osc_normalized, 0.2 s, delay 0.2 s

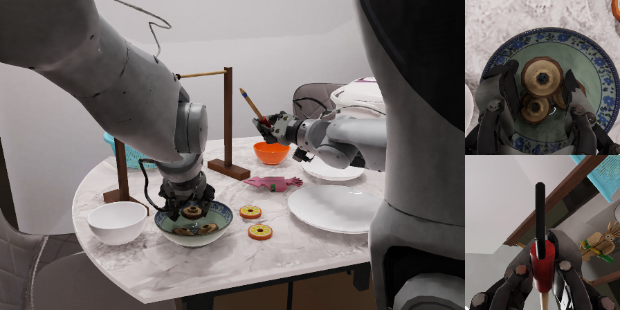R 490 -128 165, 100 5 -1, -4 74 -67, 7. L 382 163 53, 39 -39 -84, -71 -70 0, 44. Camera -193 560 407, 71 -63 -32, -66 -75 0

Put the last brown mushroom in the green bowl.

[0.000, 0.000, 0.000, 0.000, 0.000, 0.000, 1.00, 0.002, 0.000, -0.032, 0.000, 0.000, 0.000, 0.46]
